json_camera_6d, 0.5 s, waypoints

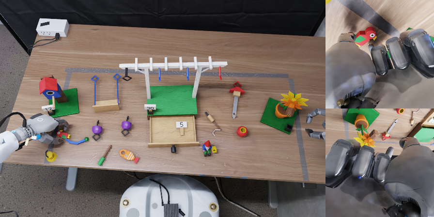R 468 56 919, -51 24 83, -35 82 -45, 21, tips -45 -151 233, -41 -177 233, -20 -146 137, 1 -146 132, 19 -154 122. L -415 108 1180, 19 46 87, 20 -88 42, 38, tips -37 146 234, -35 192 235, -8 146 136, 12 148 131, 31 153 121. Camera 1133, 0 -43 -90
{"right": {"position": [0.468, 0.056, 0.919], "rotation": [0.787, 0.514, 0.340, -0.345, 0.825, -0.448], "gripper": 0.021, "thumb": [-0.045, -0.151, 0.233], "index": [-0.041, -0.177, 0.233], "middle": [-0.020, -0.146, 0.137], "ring": [0.001, -0.146, 0.132], "little": [0.019, -0.154, 0.122]}, "left": {"position": [-0.415, 0.108, 1.180], "rotation": [-0.961, -0.094, 0.259, 0.201, -0.883, 0.424], "gripper": 0.038, "thumb": [-0.037, 0.146, 0.234], "index": [-0.035, 0.192, 0.235], "middle": [-0.008, 0.146, 0.136], "ring": [0.012, 0.148, 0.131], "little": [0.031, 0.153, 0.121]}}

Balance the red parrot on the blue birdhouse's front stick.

{"right": {"position": [0.468, 0.056, 0.919], "rotation": [0.788, 0.514, 0.340, -0.346, 0.825, -0.447], "gripper": 0.022, "thumb": [-0.044, -0.152, 0.233], "index": [-0.041, -0.176, 0.233], "middle": [-0.020, -0.146, 0.137], "ring": [0.001, -0.146, 0.132], "little": [0.019, -0.154, 0.122]}, "left": {"position": [-0.412, 0.115, 1.193], "rotation": [-0.961, -0.091, 0.261, 0.199, -0.883, 0.425], "gripper": 0.040, "thumb": [-0.036, 0.146, 0.234], "index": [-0.035, 0.192, 0.234], "middle": [-0.008, 0.146, 0.136], "ring": [0.012, 0.148, 0.131], "little": [0.031, 0.153, 0.121]}}
